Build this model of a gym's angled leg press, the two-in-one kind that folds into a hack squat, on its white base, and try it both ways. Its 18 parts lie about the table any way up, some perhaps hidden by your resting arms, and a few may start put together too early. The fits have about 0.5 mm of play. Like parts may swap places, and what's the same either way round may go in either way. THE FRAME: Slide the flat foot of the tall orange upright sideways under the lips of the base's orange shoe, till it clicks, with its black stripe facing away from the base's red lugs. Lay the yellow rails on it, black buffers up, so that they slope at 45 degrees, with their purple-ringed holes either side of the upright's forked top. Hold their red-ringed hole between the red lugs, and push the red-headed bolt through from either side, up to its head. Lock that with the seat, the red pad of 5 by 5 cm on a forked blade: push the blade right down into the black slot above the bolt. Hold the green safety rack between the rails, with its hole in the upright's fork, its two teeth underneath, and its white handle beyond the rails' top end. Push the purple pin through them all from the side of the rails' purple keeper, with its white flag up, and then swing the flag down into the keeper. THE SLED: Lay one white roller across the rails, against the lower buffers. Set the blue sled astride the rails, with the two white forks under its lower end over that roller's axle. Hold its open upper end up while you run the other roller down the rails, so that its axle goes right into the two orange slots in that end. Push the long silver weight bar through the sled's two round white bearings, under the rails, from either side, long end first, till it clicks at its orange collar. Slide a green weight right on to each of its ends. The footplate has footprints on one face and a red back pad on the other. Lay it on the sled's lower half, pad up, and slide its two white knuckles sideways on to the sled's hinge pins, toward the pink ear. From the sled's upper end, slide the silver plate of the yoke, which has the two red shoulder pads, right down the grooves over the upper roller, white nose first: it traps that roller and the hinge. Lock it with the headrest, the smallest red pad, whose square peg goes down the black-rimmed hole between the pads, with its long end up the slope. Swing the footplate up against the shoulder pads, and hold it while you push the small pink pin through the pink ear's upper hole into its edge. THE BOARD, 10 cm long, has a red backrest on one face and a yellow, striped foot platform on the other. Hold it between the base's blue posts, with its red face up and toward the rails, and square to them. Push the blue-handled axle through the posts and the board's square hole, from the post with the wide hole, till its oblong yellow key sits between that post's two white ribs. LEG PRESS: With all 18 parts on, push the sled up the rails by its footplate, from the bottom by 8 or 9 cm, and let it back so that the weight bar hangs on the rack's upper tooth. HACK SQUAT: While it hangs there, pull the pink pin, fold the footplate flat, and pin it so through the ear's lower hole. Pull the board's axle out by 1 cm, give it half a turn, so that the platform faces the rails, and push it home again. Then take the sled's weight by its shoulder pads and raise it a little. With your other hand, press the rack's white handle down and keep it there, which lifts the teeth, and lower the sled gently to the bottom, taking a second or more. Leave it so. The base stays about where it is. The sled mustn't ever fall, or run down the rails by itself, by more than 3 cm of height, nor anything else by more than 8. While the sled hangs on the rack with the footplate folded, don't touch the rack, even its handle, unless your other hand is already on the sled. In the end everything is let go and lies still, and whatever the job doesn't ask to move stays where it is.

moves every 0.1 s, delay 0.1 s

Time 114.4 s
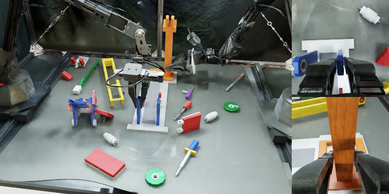C534 R521631503404524516516501599022 L495630430496595468599499485010

R501512496500499497490 L495517497499501503491
R502512495499499497490 L494518496500501504491
R502512495499499497490 L495517496500501503491
R502512495499499497490 L494518497500501504491
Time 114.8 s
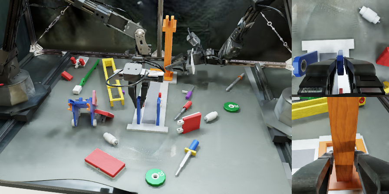C534 R521631503404523516516500599022 L495630430496594467599498484010

R502512495499499496490 L495517497500501503491
R502512495500499496490 L494517496500501503491
R502512495499499496490 L495517496500501503491
R502513495499499496490 L494517496500501504491
R502513495499499496490 L495517496500501503491
R502512495499499496490 L494518497500501504491
R502512495499499496490 L495517497500501503491
R502512495499499496490 L494518496500501504491
R502512495499499496490 L495517496500501503491
R502512495499499496490 L494518496500501504491
R502512495499499497490 L495517497500501503491
R502511495499499497490 L494518497500501504491
R502510496499499497490 L495517496500501503491
R502508497 L496514497500501503491
R501506499499499498490 L498510497
R501504500499500499490 L498507498500501501491
R501502501 L500504499
R500502500 L500504499
R500503499 L500505499
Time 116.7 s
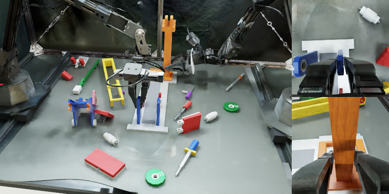C534 R520631504404523515516500599022 L495630430496594467599498484010

R501503499 L500505499
R501503500 L500505499
R501503499 L500505499
R501503499 L500505499
R502503500 L500504499
R502503500 L500503499
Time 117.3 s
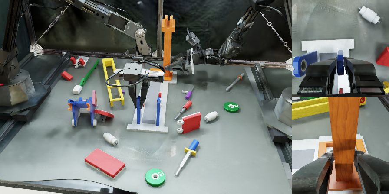C534 R520631504404523515516500599022 L495630430496594467599499484010

R501503500 L500504499
R501503500 L500504499
R502503500 L500504499
R502503500 L500504499
R502503500 L500504499
R502503500 L500504499
R502503500 L500504499
R502503500 L500504499
R502503499 L500504499
R502503500 L500503499
R502502500 L500503499
R501502499 L500503499
R502502500 L500503499
R502502500 L500503499
R502503500 L500503499
R501503500 L500503499
R502503500 L500503499
R501502499 L500503499500500500525
R501502499 L500503499500500500525
R501503500 L498504500500500501519
R502503500 L494506501
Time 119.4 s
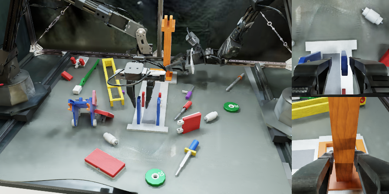C534 R520631504404524515516500599022 L497629429498594466599497484032

R502502500 L493506502
R501502499 L493507502
R501503499 L494507502
R501502499500500500515 L493507502
R501502500500500500515 L493507502501501503500
R502502500500500500513 L493507502
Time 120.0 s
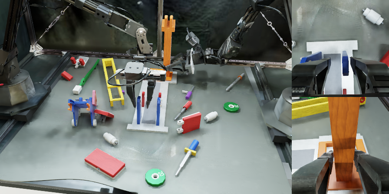C534 R520631504404524515516500599028 L497629429498594466599496484034

R501502499 L492507502501500503500
R501502499 L492507502501500503500
L493507502501500503500
L492507502501500503500
L492507502501500503500
L492507502501500503500
L492507502501500503500
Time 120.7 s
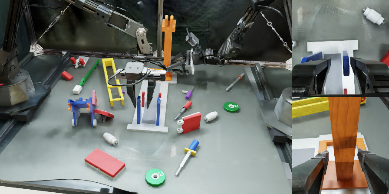C534 R520631503404524515516501599036 L498629429499594466599496484034

L492507502501500503500
L491507502501500504500
L491507502501500504500
L492507502501500503500
L492507502501500503500
L491507502501500504500
L491507502501500504500
L491507502501500504500
L492507502501500503500
L492507502501500503500
L492507502501500503500
L492507502501500503500
L492507502501500503500
L491507502501500504500
L491507502501500504500
L492507502501500503500
L492507502501500503500
L491507502501500504500
L491507502501500504500
L491507502501500504500
L491507502501500503500
L492507502501500503500
L492496506501500503500
L492484510501500504500
L493474514501500503500
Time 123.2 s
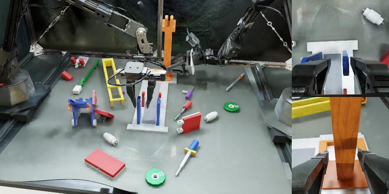C534 R520632503404524515516500599036 L497628429498594466599496484034

L495469517
L495470519
L496472519
L495483514502499502500
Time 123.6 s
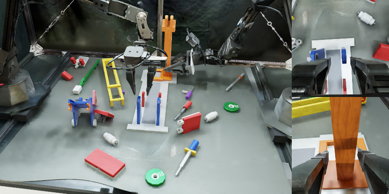C534 R520632503404524515516500599036 L497617432497594466598496482034

L495494510502498502500
L495500507501498502500
L495501506
L495501506
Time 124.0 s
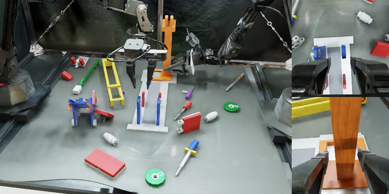C534 R520632503404524515516500599036 L498614433497594466598496483034

L495501506
L495501506
L495501506
L495502505
L495503504
L496503502
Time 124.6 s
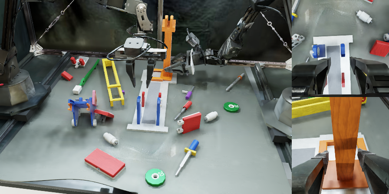C534 R520632503404524515516500599036 L497613434497594467599497484034

L497502501
L497503501
L497503501
L497503501
L498502501
L498502501
L498502501
L498502501
L498502501
L498502501
L498502501
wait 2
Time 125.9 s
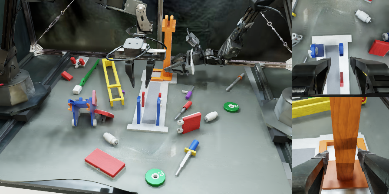C534 R520632503404524515516500599036 L496614435497594467599498484034

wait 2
R506498500
R512497499
R514496498
R515492499
R515492497
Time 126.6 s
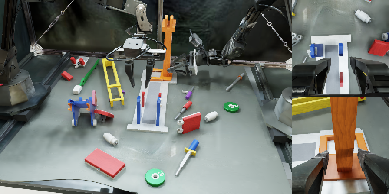C534 R524632503404525515516501599036 L496614435496594467599498484034

R515492498
R513499499500500496500
R511504500500499492500
R509509499499499489500
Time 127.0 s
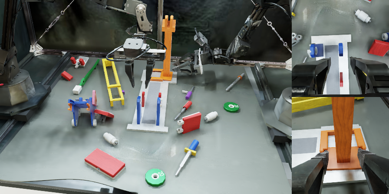C534 R528631502405527515515501599036 L496614435496594467599498484034

R506505500499500493500
R506505500499500493500
R506505500499499493500
R506506501499499492500
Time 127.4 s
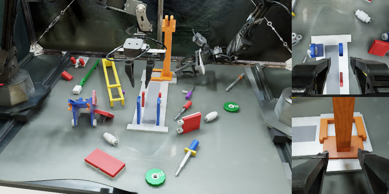C534 R531634501408537513514501599036 L496614435496594467599498484034

R506505502500500492500
R504504503500500493500
R503502504501500494474
R501502503501499495474
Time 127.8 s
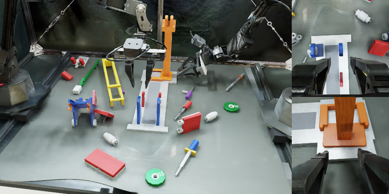C534 R533638501412546511514501599030 L496614435496594467599498484034

R500501504501499496486
R499500504501499496500
R499500505501500496500
R498498505501500497500
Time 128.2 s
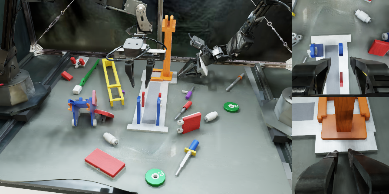C534 R534640501415552510513501599011 L496614435496594467599498484034

R495497504
R492496503
R490497503
R491498502
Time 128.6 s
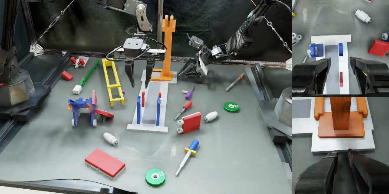C534 R534641502416553511513501599011 L496614435496594467599498484034

R492500501
R492501502
R491501502
R491500502
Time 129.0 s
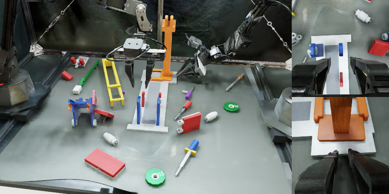C534 R533641502416553511513501599011 L496614435496594467599498484034

R493499501
R495498502
R496498502
R496498502
R496498502
R496498502
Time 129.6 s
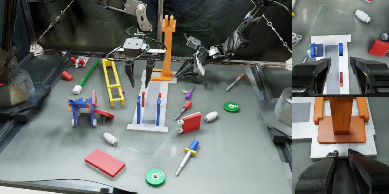C534 R532641502416553511513501599011 L496614435496594467599498484034

R496499500
R497500499
R498500500
R496500500
R493500500
R492500500
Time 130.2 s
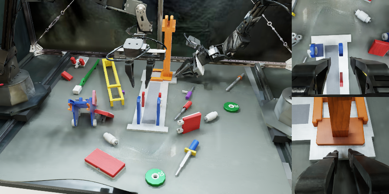C534 R531641503416553511513500599011 L496614435496594467599498484034

R492500499
R494501500
R494500502
R494500501
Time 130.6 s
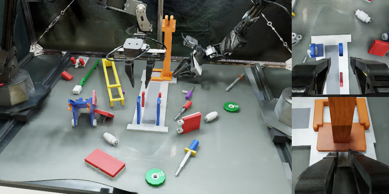C534 R529641503416553511512500599011 L496614435496594467599498484034

R494501500
R494501500
R493501500
R493501500
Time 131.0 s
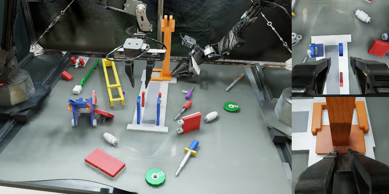C534 R527641503416553511513499599011 L496614435496594467599498484034

R493501499
R493501499
R493501498
R492501498
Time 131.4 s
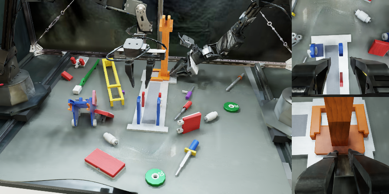C534 R526641504416553511513499599011 L496614435496594467599498484034

R492501499
R492501498
R492501497
R492501498
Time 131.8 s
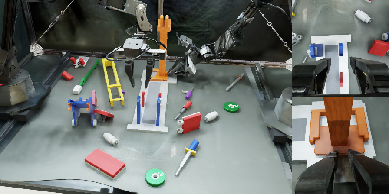C534 R524641504416553512513499599011 L496614435496594467599498484034

R493502498
R492501498
R492501498
R492502497
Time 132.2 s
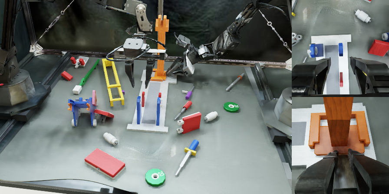C534 R522641505416553512513499599011 L496614435496594467599498484034

R492501497
R492501498
R492501498
R493501498
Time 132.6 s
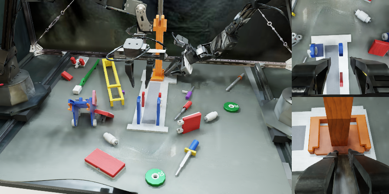C534 R520641505416553512513500599011 L496614435496594467599498484034

R493501498
R493501498
R493501497
R495500498
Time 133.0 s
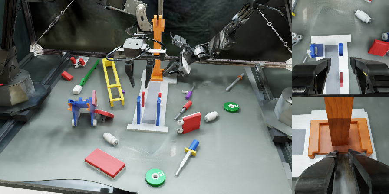C534 R518641505416553511513500599011 L496614435496594467599498484034

R496500498
R496501497
R496501498
R496501497
R496501498
R496501497
R496501497
R500499497
R504498496
R506496496
R508495496
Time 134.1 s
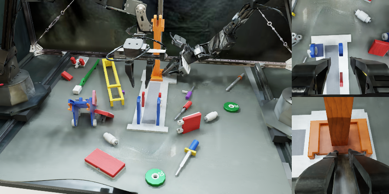C534 R518641505416553511513500599011 L496614435496594467599498484034

R510493498
R511493499
R511493501
R509494501
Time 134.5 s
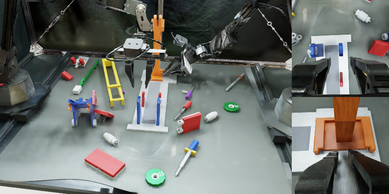C534 R520640503416553510512500599011 L496614435496594467599498484034

R508494501
R508493500
R509494500
R509494501
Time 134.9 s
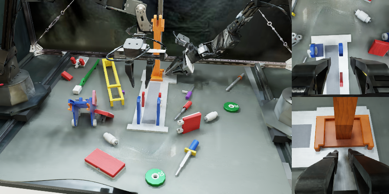C534 R522639503416553510511500599011 L496614435496594467599498484034

R510494500
R510494500
R509494500
R509495501
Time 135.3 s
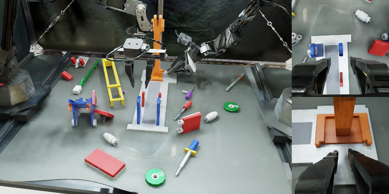C534 R523638503416553510512499599011 L496614435496594467599498484034

R509495500
R509495500
R507496500
R505497501
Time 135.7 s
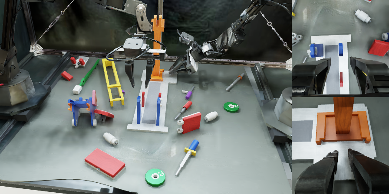C534 R525637503416553510512500599011 L496614435496594467599498484034

R504496501
R504496501
R504497501
R504497501
R504497501
R504497501
R504497501
R503498501
R502499500
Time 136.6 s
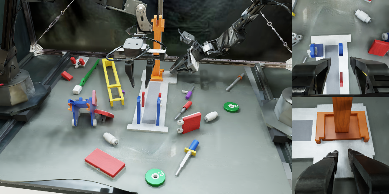C534 R526637503416553510512500599011 L496614435496594467599498484034

hold
hold
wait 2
R508483502501500501540 L493488493502497501500
R517467504501500502540 L486476486503494503500
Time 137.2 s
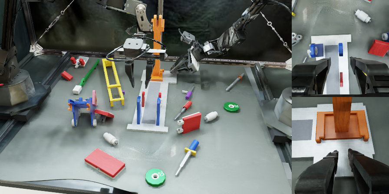C534 R526636503416553510512500599018 L496614435496594467599499485034

R523448510506503502540 L472466471505489503500
R525438515509505501523 L462463461507485503500
R517432521514509500510 L452466457507483502500
R509431526518512500500 L448470459507482501500
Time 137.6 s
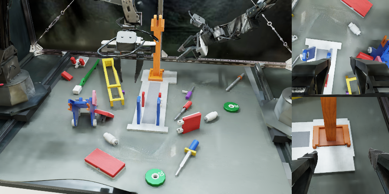C534 R534617507415549519518493598065 L486603426497596473600504504034

R500430529520515502500 L443475464507480500500
R492428529520516503500 L441478468506478499500
R485423526518517505500 L438482473504477498500
R483421523517519506500 L437486478503476497500
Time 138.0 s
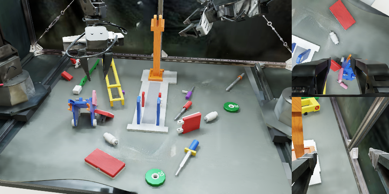C534 R536593517421541545536473589066 L465594414503598481594504533034

R480420516512521507500 L437491485501476496500
R478421509507523508500 L438495489499476495500
R469432500499522507500 L451499495497480496500
R461445493493521506500 L461502498497484496500
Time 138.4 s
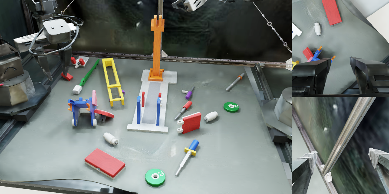C534 R530567522434528569560464572066 L442590408513598483578501562034

R448468486485519504500 L481504501499491498500
R439486481482516503500 L494503499501497499500
R434502481484514502500 L501504500
R433511483486514502500 L502504500
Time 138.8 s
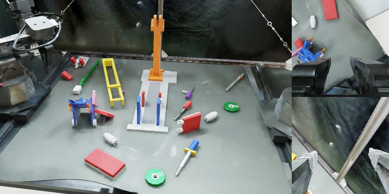C534 R514556518449537578576478561066 L434590408517597482571501571034

R432522482489513502500 L502504499
R432527479491513502500 L502503499
R437536477494514503500 L502503499
R442542474495515503500 L502503499
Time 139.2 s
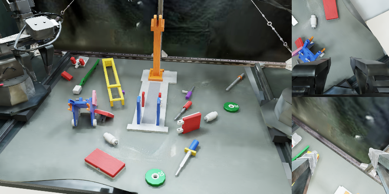C534 R491567513462549579587489548066 L434590409517597482570501571034

R450547470497514503500 L502503499
R456551468499513504500 L502503499
R464555469501512504500 L502503499
R471558470501511504500 L502502499
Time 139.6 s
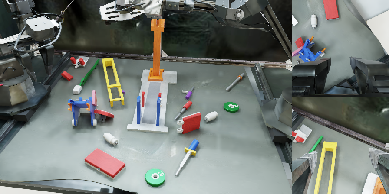C534 R475587503475552581595495532066 L434590409517597483570500571034

R478561472502508504500
R483563476503506503500
R490558482503503502500
R496554486
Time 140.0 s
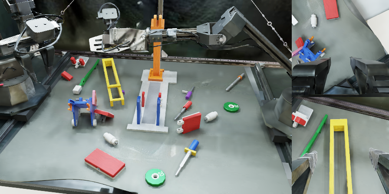C534 R468612495482552584598500521066 L435590409517597483571500571034

R498542491
R498531494
R497514495
R497503495
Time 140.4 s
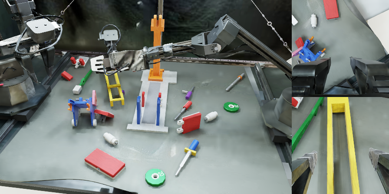C534 R469627493483551584598500520066 L435591409517597483571500571034

R497497495
R497496495
R497496495
R496495495
R497495495
R497495495
R497495495
R496494495
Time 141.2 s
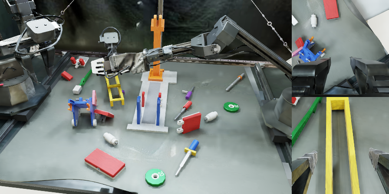C534 R469628493483551584598500520066 L435591409517597483571500571034

R496494495
R496494495
R496494495
R496494495
R496495496
R498496498
R499497500
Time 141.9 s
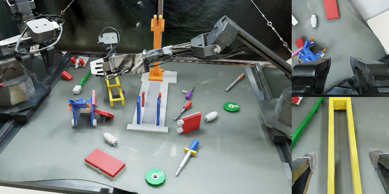C534 R468628492482550584598499521066 L435591408517597483571500571034

R499497501
R499497501
R500498501
R500498501
R499497501
R499497501
R500498501
R500498501
R499499501
R499501501
R499503501
R499502501
R500502501
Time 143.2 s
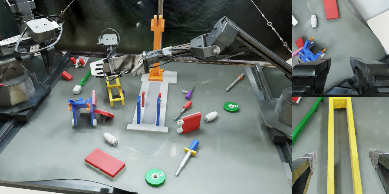C534 R468629492482550585598499521066 L435590408517597483571500571034

R499502501
R500504501
R500505501
R500504501
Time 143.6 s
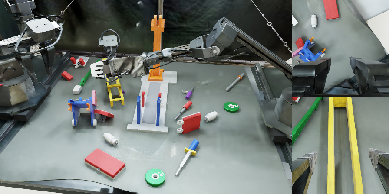C534 R468630492482550585598499521066 L435590408517597483571500571034

R500505501
R501507501
R500505501
R501505501
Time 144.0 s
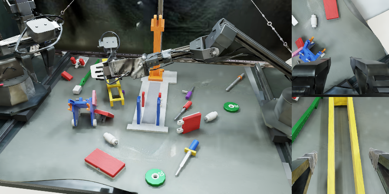C534 R468632492482550585598500521066 L435590408517597483571500571034

R501505501
R501506501
R501507501
R502507501
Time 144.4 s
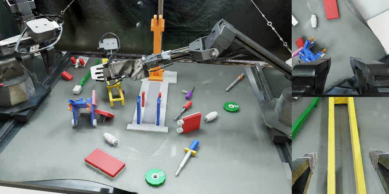C534 R468633492482550585598500521066 L435590408517597483571500571034

R501506501
R502508501
R501506501
R502507501
